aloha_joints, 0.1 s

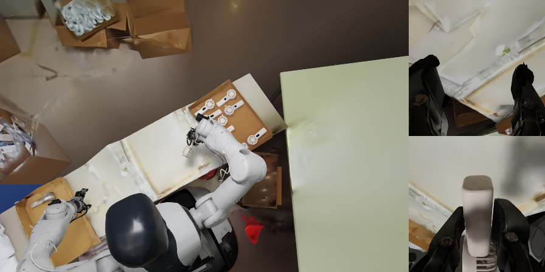R joints -99 51 80 -113 103 23 30, 366 -321 173, 18 32 -93, -73 -60 -34, 29. L joints 99 66 -75 -126 -126 13 -16, 348 321 189, 26 -15 -95, 85 -43 30, 73. Camera 102 -268 1490, 19 -9 -98, -47 -88 -1
[1.720, 1.157, -1.305, -2.196, -2.204, 0.220, -0.286, 0.61, -1.734, 0.883, 1.389, -1.976, 1.803, 0.404, 0.525, 0.24]

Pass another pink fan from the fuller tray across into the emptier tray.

[1.709, 1.136, -1.398, -2.234, -2.112, 0.121, -0.325, 0.65, -1.883, 0.910, 1.584, -1.956, 1.802, 0.316, 0.518, 0.00]
